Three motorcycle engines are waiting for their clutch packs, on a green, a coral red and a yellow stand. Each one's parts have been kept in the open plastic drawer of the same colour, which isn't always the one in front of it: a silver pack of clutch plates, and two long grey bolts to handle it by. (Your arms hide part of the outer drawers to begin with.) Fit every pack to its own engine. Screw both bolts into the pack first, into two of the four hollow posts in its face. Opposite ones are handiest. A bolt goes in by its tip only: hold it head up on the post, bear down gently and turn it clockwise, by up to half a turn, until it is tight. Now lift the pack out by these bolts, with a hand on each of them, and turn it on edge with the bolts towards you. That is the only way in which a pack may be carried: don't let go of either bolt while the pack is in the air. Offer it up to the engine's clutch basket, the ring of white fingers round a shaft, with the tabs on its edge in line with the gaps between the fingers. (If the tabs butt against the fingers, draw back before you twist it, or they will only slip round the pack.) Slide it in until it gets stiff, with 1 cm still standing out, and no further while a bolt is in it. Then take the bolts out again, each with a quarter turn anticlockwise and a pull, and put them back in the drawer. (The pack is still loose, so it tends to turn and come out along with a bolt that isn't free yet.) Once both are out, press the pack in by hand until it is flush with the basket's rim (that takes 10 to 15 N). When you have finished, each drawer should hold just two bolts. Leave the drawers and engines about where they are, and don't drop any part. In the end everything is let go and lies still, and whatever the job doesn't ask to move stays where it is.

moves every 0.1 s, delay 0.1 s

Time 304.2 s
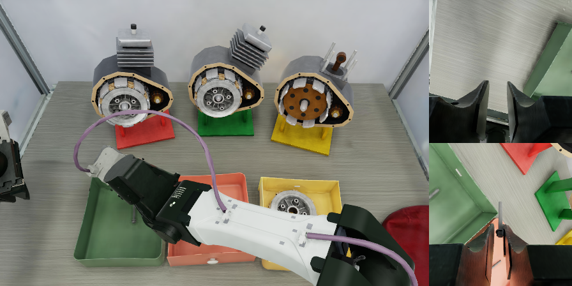C553 R470645334465556575553446566009 L404636322485593534594503533023

R451512481482504529492
R462504487487503523492
R460502488487503523492
R458501488487503524492
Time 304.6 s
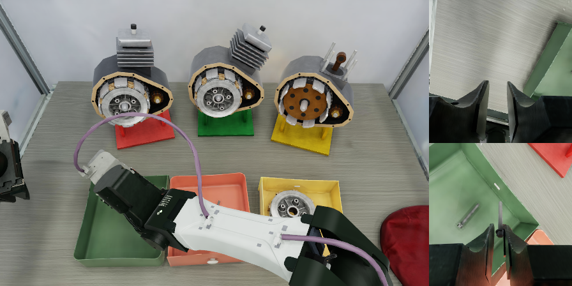C553 R459653329455559567564469570009 L404636322485593534594503533023

R462497491490502521492
R461503489489502521492
R461506489490501520492
R466501493492501518492
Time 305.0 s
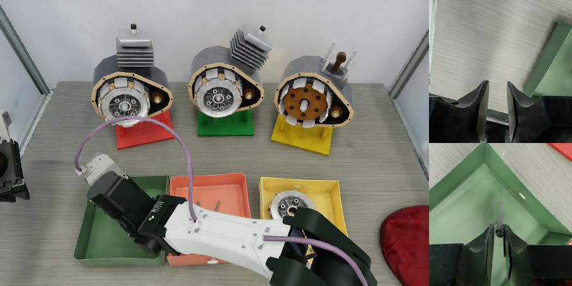C553 R451656327449557564570484570009 L404636322485593534594503533023

R474505496494501515492
R481504498496501511492
R485504500497500510492
R489504499498500507492
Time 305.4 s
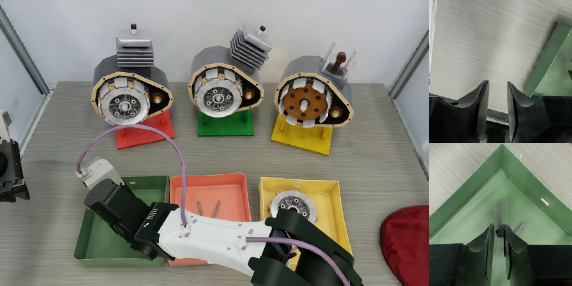C553 R445661326443554562572496569009 L404636322485593534594503533023

R492506498498499505492
R495508498498499503492
R496510498498499502492
R497512497
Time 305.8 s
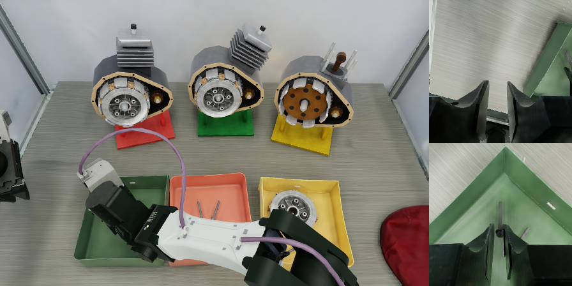C553 R443663326442552562572498569009 L404636322485593534594503533023

R498512497
R499511497
R498510497
R497507498
